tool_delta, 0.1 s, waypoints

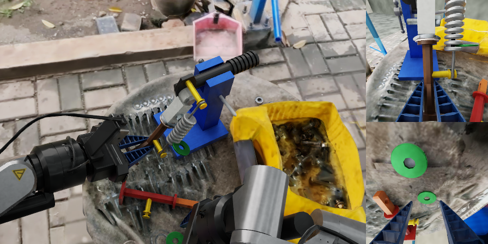R 54 824 210, -32 94 11, -30 1 -95, 49. L -17 777 389, 82 33 46, 50 -2 -87, 16. Camera 849, 6 87 50, 100 -7 0

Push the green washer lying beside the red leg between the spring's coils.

R502502516499501501501 L498502501500500499484
